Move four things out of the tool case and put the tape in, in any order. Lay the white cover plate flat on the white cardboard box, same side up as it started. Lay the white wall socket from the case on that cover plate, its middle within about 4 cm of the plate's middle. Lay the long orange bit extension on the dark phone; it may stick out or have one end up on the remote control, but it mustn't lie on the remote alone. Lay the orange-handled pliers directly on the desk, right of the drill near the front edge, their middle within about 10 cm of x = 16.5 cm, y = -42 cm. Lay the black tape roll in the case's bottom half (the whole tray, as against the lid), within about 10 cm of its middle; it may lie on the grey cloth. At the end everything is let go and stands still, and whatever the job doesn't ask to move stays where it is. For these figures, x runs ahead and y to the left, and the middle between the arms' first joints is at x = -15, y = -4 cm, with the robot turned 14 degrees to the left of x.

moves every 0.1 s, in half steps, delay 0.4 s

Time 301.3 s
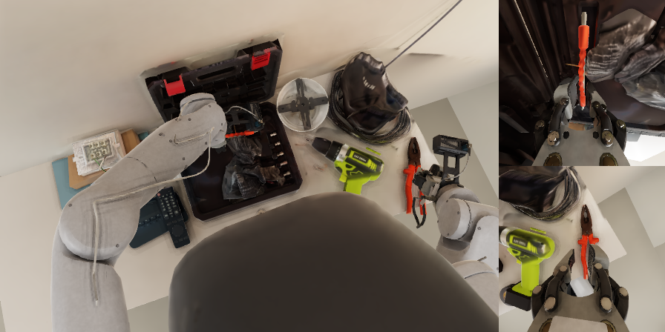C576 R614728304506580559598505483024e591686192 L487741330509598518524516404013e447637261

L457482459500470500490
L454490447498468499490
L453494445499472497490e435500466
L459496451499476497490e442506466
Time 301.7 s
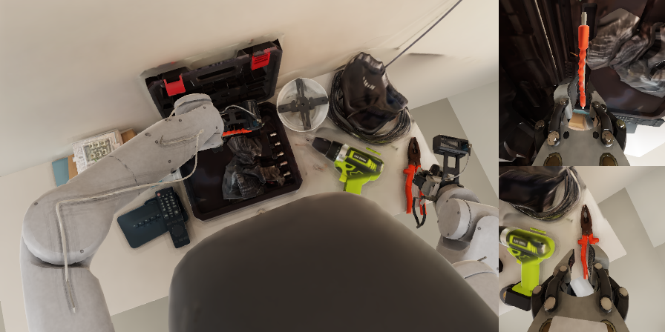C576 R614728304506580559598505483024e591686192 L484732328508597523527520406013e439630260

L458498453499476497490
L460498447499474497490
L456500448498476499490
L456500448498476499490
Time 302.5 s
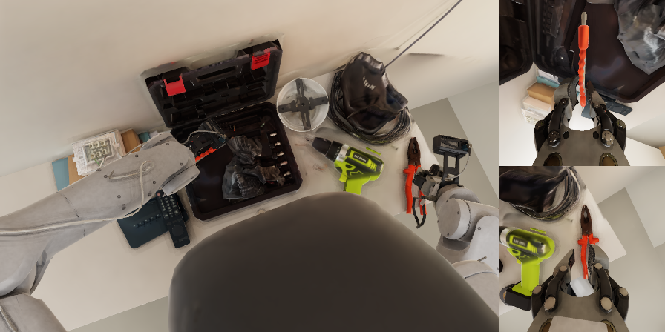C576 R614728304506580559598505483024e591686192 L466731308499597523562519424013e418628247

L456500448498476499490e460512447
L458502447499476497490
L456500448499474497490
L456500448499474497490
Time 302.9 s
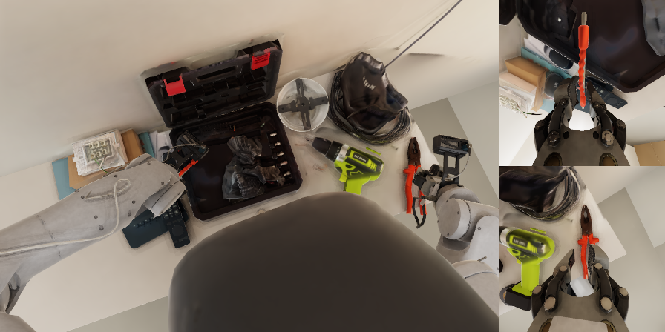C576 R614728304506580559598505483024e591686192 L456732298495597522576518437013e410627239

L456504448499472497490
L457506446499470497490
L464506455498476499490
L470514463498480499490
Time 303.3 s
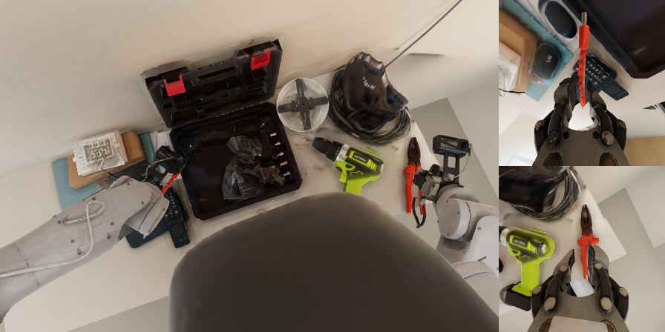C576 R614728304506580559598505483024e591686192 L447733287492598520586517452013e403629229

L473520468501484498490
L476520469499486497490e490516467
L487522481498492499490
L495522496
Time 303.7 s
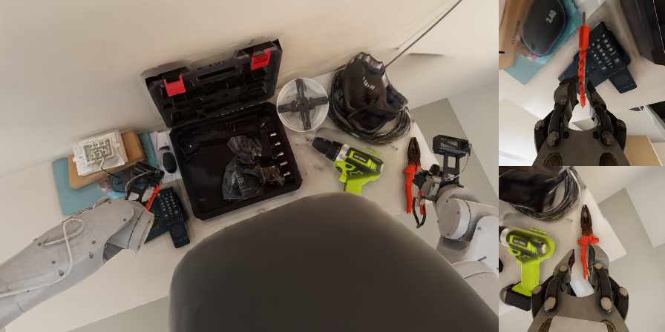C576 R614728304506580559598505483024e591686192 L439734277489598517594516469013e398630220

L496520501
L496516501
L496514499
L497512501
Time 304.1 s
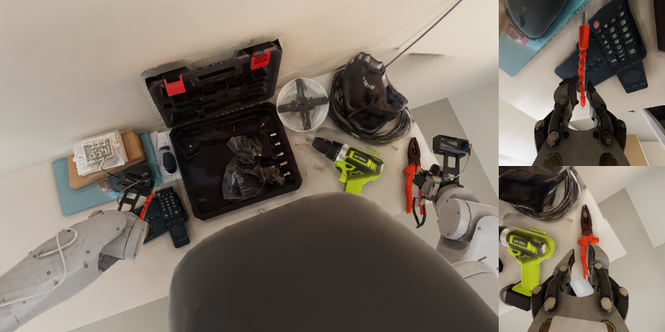C576 R614728304506580559598505483024e591686192 L435739272489598516596515476013e397632215

L497510501
L497510501
L497510501
L499506502
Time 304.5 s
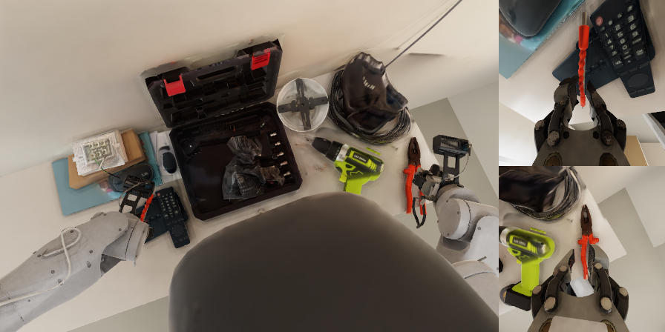C576 R614728304506580559598505483024e591686192 L435743272488598516596515477013e397634216

hold
hold
hold
hold
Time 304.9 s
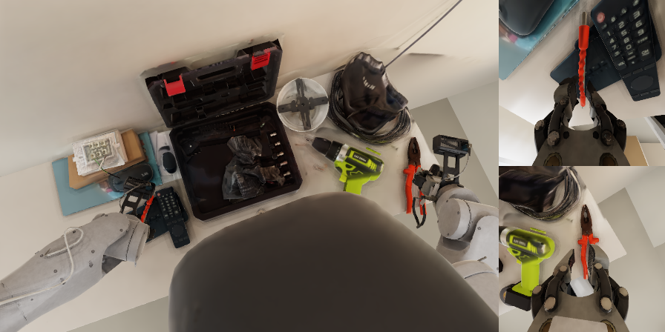C576 R614728304506580559598505483024e591686192 L434745271488598516596515477013e397635216

L499498502502500501514
L499498502502500501511
L500498500500500500508
hold
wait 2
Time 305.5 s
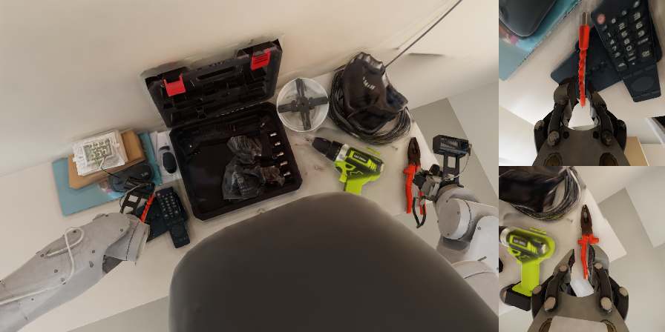C576 R614728304506580559598505483024e591686192 L434745272488598516596515477018e397635216

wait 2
L500468494
L502436488
L473416487
L442410483
L418414482
L414418481
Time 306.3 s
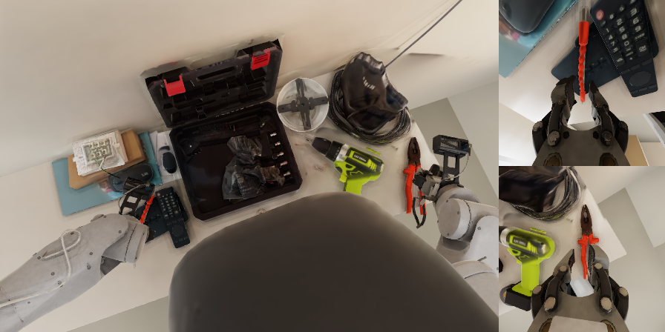C576 R614728304506580559598505483024e591686192 L434741270488598515596515477023e396633213

L446452491e496490434
L482482503
hold
hold
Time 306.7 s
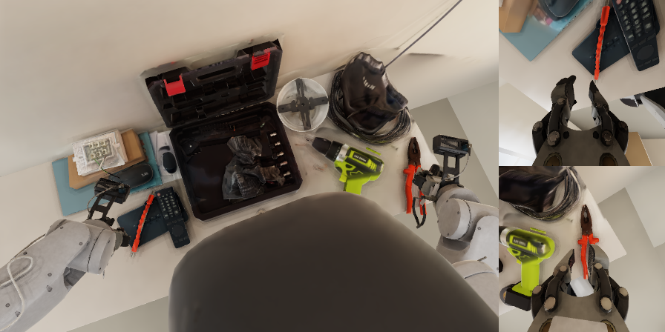C576 R614728304506580559598505483024e591686192 L423724266489598515596515476023e393625199

hold
hold
R481502494492486498510
R462502488487472494510
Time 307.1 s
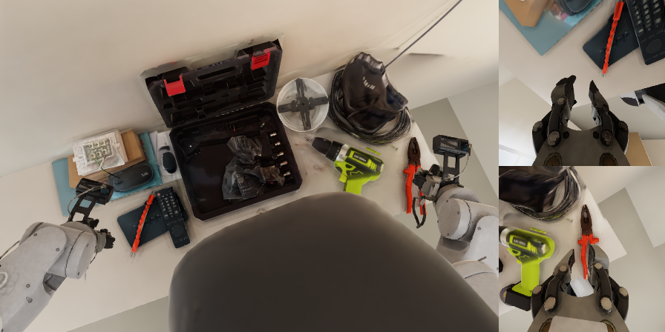C576 R614728304506580559598505483024e591686192 L418720265488598516596515477023e392624192

R454500487485464493507
R454500487485464493500
R456500488486464491500
R454500487487464494500e566480511
R452500487485464493500e577476516
R457502484484464491500
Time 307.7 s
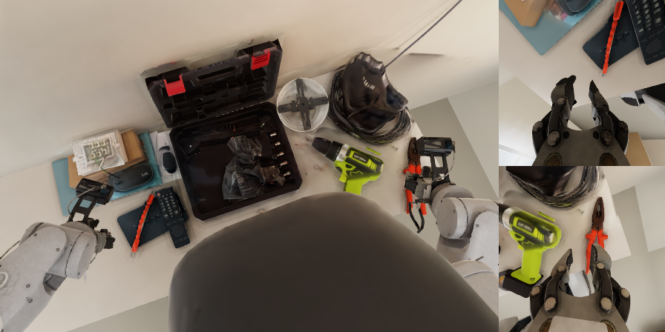C576 R607729302498585552600501501032e597685193 L418720265488598516596515477023e392624192

R454500485486464491500
R454500487487464494500e574476539
R451500488487464494500e583468550
R459504485487462489500
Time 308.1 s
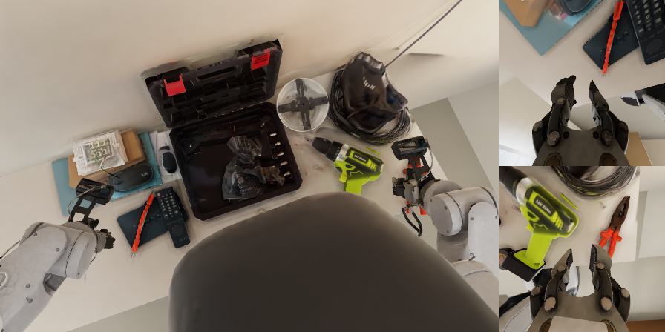C576 R598729298491591541597498526032e609682196 L418720265488598516596515477023e392624192

R457504484484462491500
R456502488485462493500e562474575
R449504488489464494500e565464580
R449506481490462491500
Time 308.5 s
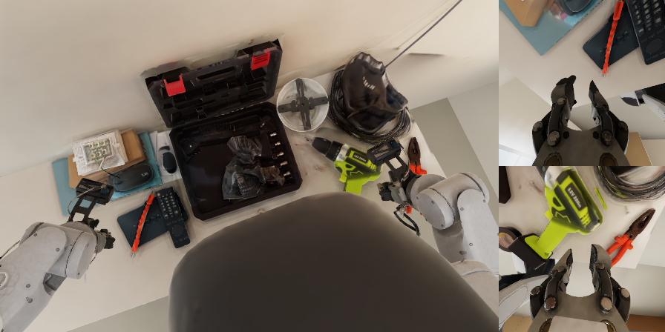C576 R589730295486595529587497549032e622678204 L418720265488598516596515477023e392624192

R440508478494462494500
R433508478497464495500e528478576
R452506485499476497500e531470567
R455506483501474496500
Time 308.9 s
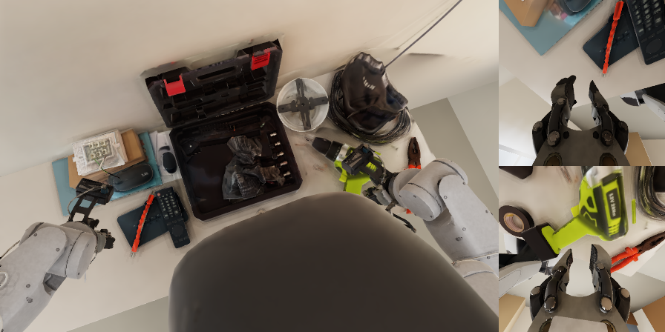C576 R579730291485598516571500570032e632674217 L418720265488598516596515477023e392624192

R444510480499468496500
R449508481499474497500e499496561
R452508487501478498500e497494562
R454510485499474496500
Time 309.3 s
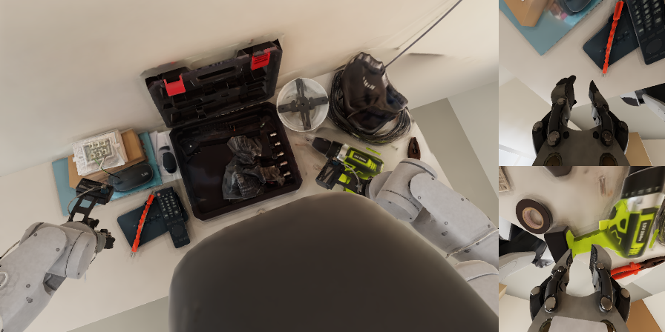C576 R568732287485598511555499584032e636671231 L418720265488598516596515477023e392624192

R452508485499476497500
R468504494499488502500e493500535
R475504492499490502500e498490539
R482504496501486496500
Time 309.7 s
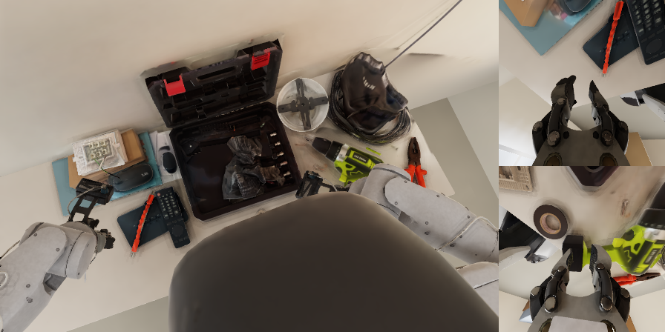C576 R558734283486599507538499592032e635671241 L418720265488598516596515477023e392624192

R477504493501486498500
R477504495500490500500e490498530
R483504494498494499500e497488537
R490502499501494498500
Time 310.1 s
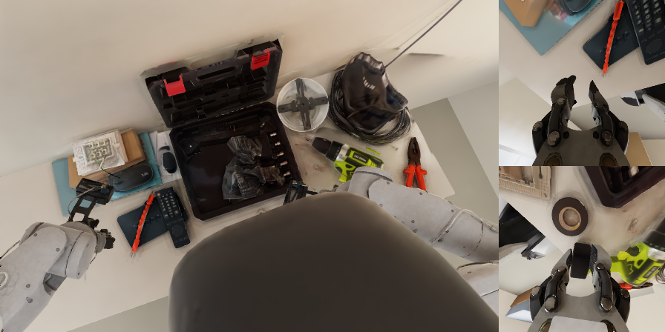C576 R552735281486599505528500596032e632673248 L418720265488598516596515477023e392624192

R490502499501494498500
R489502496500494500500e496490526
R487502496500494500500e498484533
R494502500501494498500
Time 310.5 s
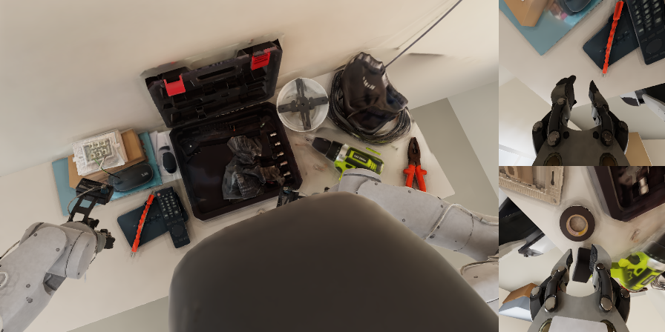C576 R548736279486599503522500598032e630673253 L418720265488598516596515477023e392624192

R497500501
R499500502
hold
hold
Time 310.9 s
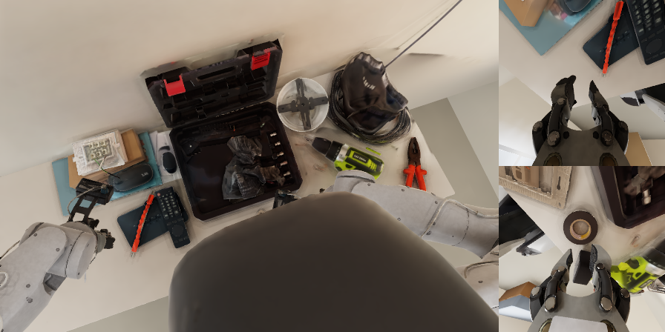C576 R546737278486599503518500598032e629672257 L418720265488598516596515477023e392624192

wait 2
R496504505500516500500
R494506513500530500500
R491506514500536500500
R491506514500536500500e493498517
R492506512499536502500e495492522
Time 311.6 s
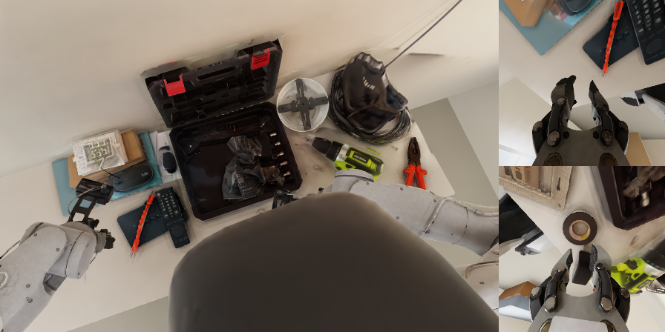C576 R546737279487599503519500598032e629672258 L418720265488598516596515477023e392624192

R497506516503534499500
R497512516503524499500
R492518510500512500500
R496526507499506502500e498492518
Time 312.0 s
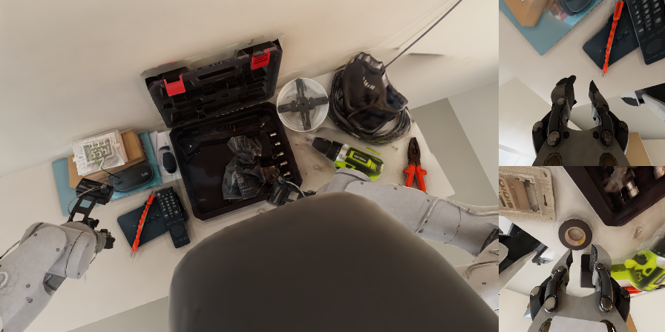C576 R544738281487599505544501590032e627674258 L418720265488598516596515477023e392624192

R495530503e501486521
R504524506
R503518503
R502516501
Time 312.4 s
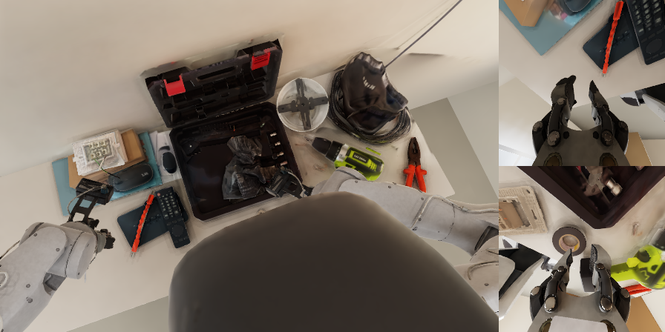C576 R543741284488599508557500582032e625675260 L418720265488598516596515477023e392624192

R500516500e500492513
R501514498e499490516
R503512503
R503512503
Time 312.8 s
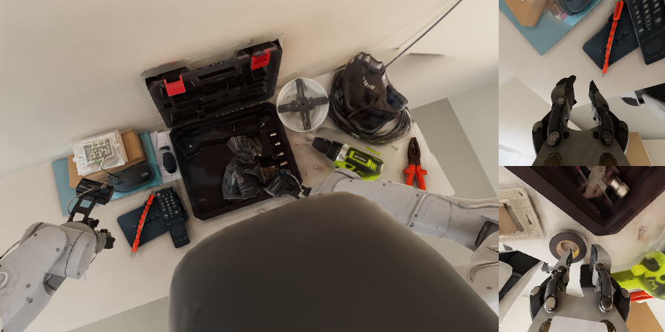C576 R543745284488599508557500582032e625673262 L418720265488598516596515477023e392624192

R501512503
R500506500
Re499496508
Re499494508
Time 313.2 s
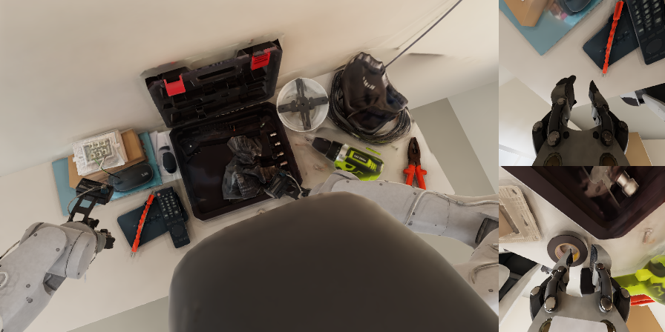C576 R543748284488599508557500582032e625672263 L418720265488598516596515477023e392624192

hold
hold
hold
hold
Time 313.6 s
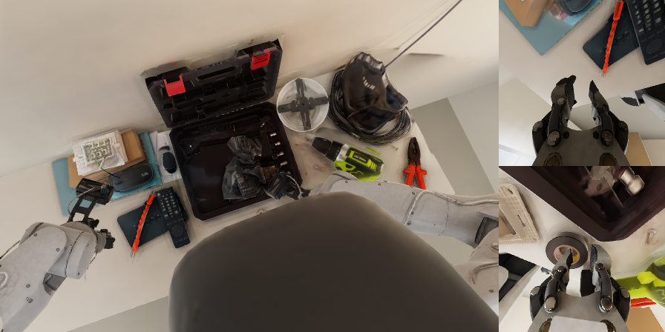C576 R543749284488599508557500582032e625672264 L418720265488598516596515477023e392624192

R499500502500500500468
R499500502500500500468
R500500500500500500479
R500500500500500500480
R500500500500500500480
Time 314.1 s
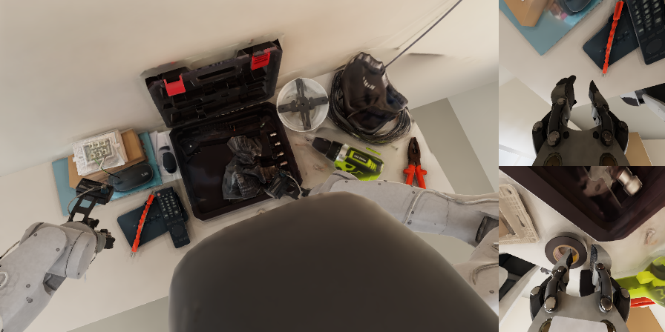C576 R543749284488599508557500582027e625672264 L418720265488598516596515477023e392624192

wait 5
R500456500
R500410500
R488414511
R482444515
R462466521502494501490e469494543
R440472531502486501490e450498557
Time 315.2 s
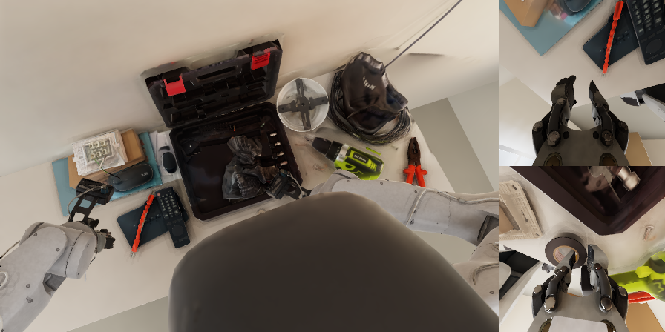C576 R543744283489599507557501582021e625671265 L418720265488598516596515477023e392624192

R445478535502486501490
R441486532501488503490
R437496532502488501490
R430498534500486500490e433494550
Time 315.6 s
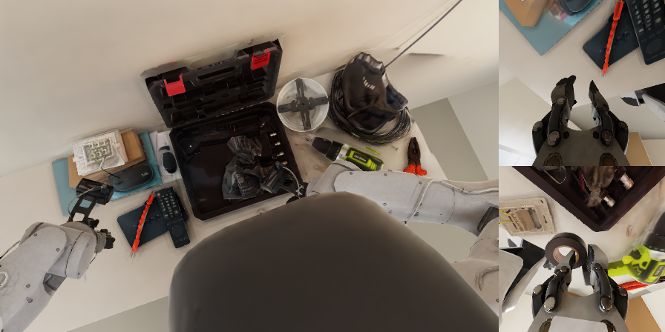C576 R538733286489599507555500584021e623669271 L418720265488598516596515477023e392624192

R453496521500490500490e459480543
R455494529504490501490
R444498530502488501490
R430498534500486500490
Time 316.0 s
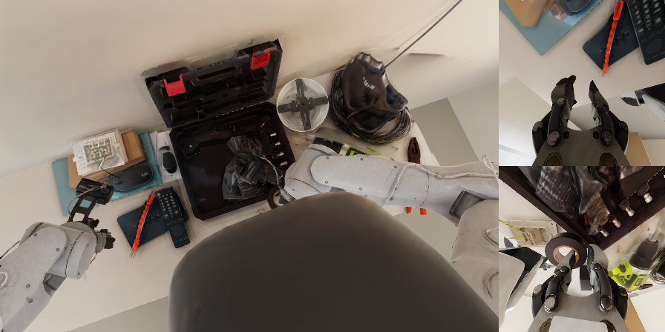C576 R527732292488599506547500588021e612670279 L418720265488598516596515477023e392624192

R454498519500490500490e455476534
R453498521500492500490e459468537
R447498533503488499490
R431496539502486501490
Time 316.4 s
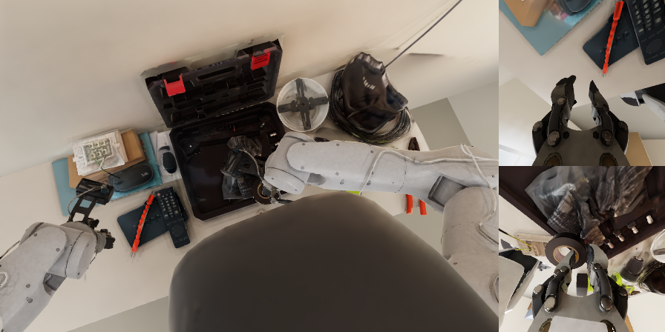C576 R517731298488599506540499592021e602668286 L418720265488598516596515477023e392624192

R454498519500492500490
R453498521500492500490e455470523
R443500528500486500490e443462526
R435496540504484501490
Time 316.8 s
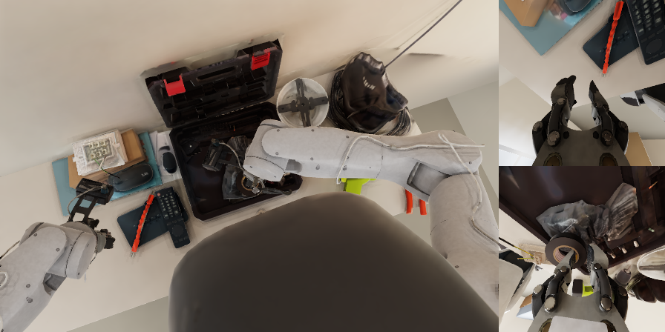C576 R507731304487599505532499595021e592664292 L418720265488598516596515477023e392624192

R455498523502492501490
R463508515500494500490
R463516515500492500490e458480507
R465516516500492500490e458476507
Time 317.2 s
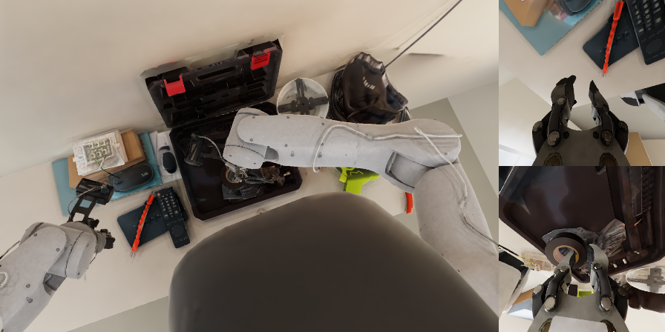C576 R496732309487599504525500597021e582660295 L418720265488598516596515477023e392624192

R474510517503492499490
R482504509
R489510501
R494514500
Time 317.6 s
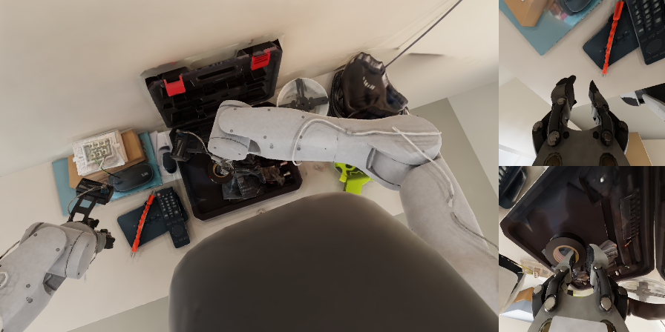C576 R489734312486599503519500598021e573658296 L418720265488598516596515477023e392624192

R496516499e489492503
R496516499e491488503
R499512504
R497510503
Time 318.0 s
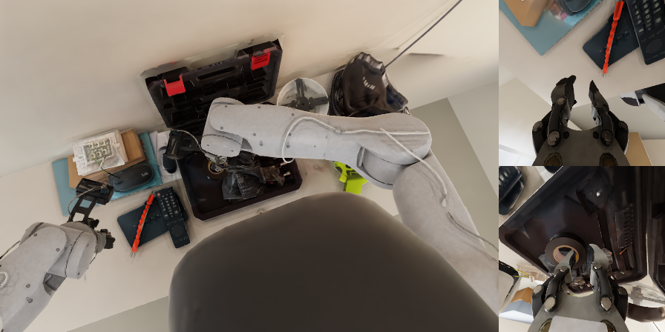C576 R486735315486599503517499598021e569657296 L418720265488598516596515477023e392624192

R496512499
R497512497
R499508497
hold
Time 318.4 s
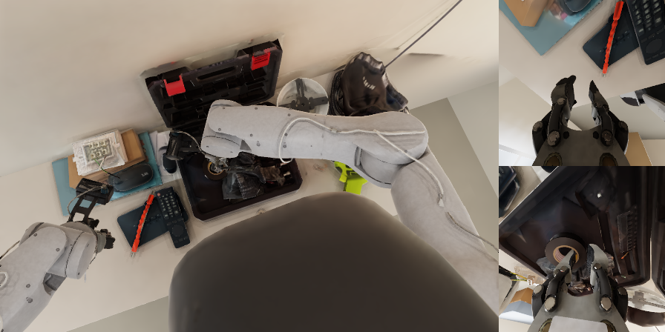C576 R485738315486599503517499598021e567656297 L418720265488598516596515477023e392624192

hold
R499500497
R499500497
hold
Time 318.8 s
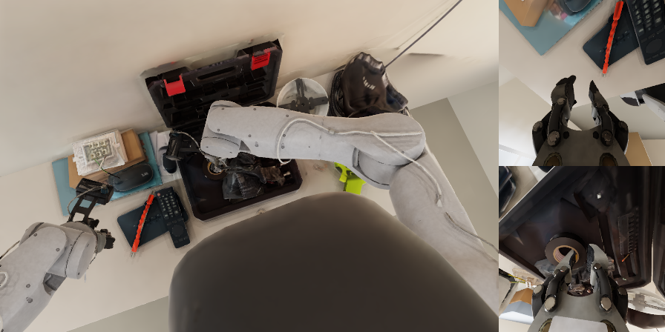C576 R485740315486599503517499598021e567656296 L418720265488598516596515477023e392624192

hold
hold
hold
R499500497500500500514
R499500497500500500514
R500500500500500500511
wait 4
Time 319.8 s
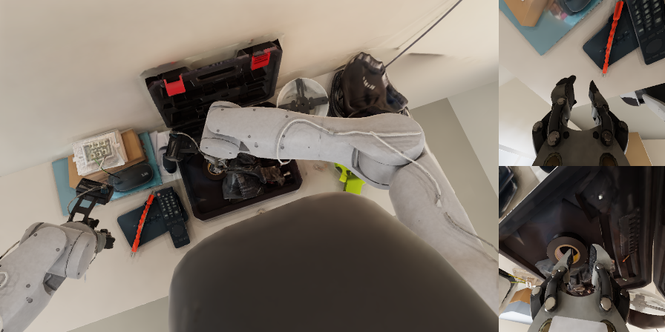C576 R485740315486599503517499599031e567656296 L418720265488598516596515477023e392624192

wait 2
R509458492
R520416483
R519390485
R521388486
R513432494
R503474503e508478507
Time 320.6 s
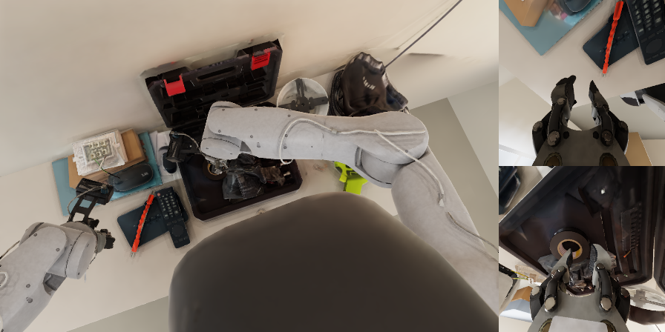C576 R487735313487599503517500599032e569655297 L418720265488598516596515477023e392624192

Re501488504
hold
hold
hold
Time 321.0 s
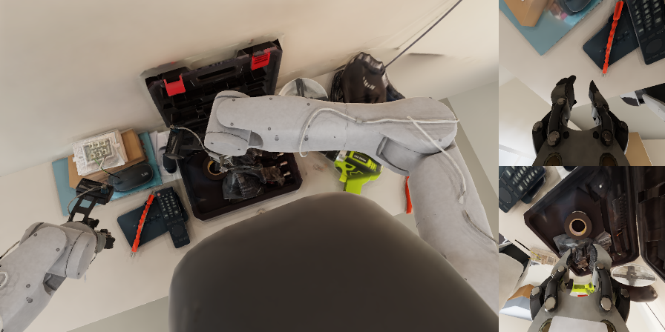C576 R490719310486599503517500599032e575648300 L418720265488598516596515477023e392624192

hold
hold
hold
hold
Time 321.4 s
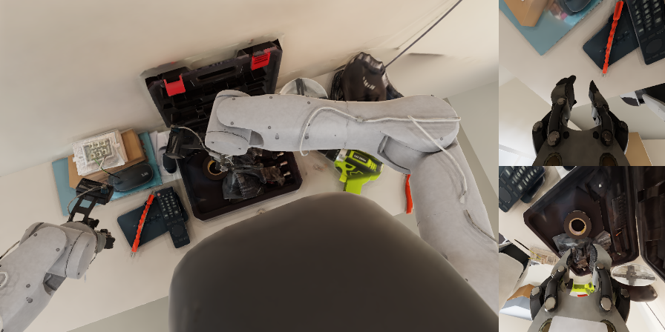C576 R490719311486599503517499599032e575647301 L418720265488598516596515477023e392624192

hold
hold
hold
hold
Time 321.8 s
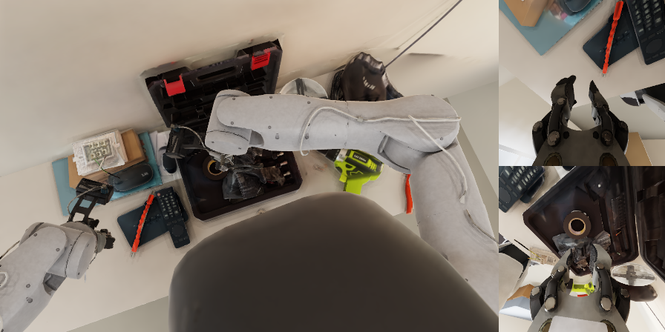C576 R490719311486599503517499599032e575647301 L418720265488598516596515477023e392624192

hold
hold
hold
hold
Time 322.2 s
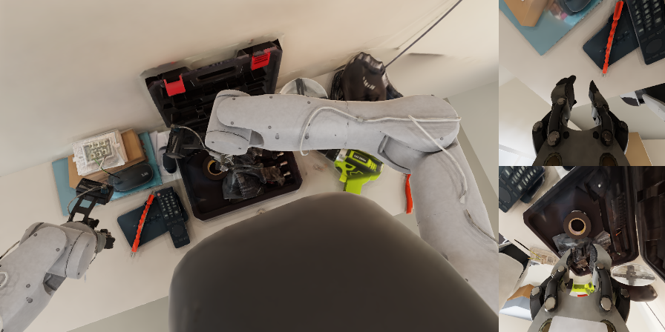C576 R490719311486599503517499599032e575647301 L418720265488598516596515477023e392624192

done
